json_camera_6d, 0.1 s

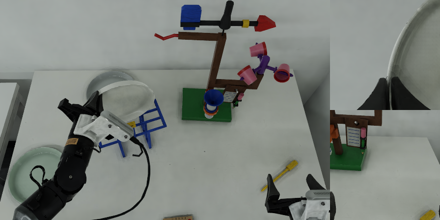R 300 171 708, 1 -65 76, 100 -1 -2, 87. L -165 -29 706, 11 -77 62, 64 54 55, 2. Camera 912, 0 -50 -87
{"right": {"position": [0.300, 0.171, 0.708], "rotation": [-0.021, -0.760, -0.649, 1.000, -0.007, -0.024], "gripper": 0.087}, "left": {"position": [-0.165, -0.029, 0.706], "rotation": [0.757, -0.341, -0.557, 0.643, 0.535, 0.547], "gripper": 0.002}}

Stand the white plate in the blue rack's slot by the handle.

{"right": {"position": [0.299, 0.171, 0.708], "rotation": [-0.020, -0.761, -0.649, 1.000, -0.006, -0.023], "gripper": 0.088}, "left": {"position": [-0.159, -0.040, 0.717], "rotation": [0.778, -0.313, -0.545, 0.616, 0.551, 0.562], "gripper": 0.000}}
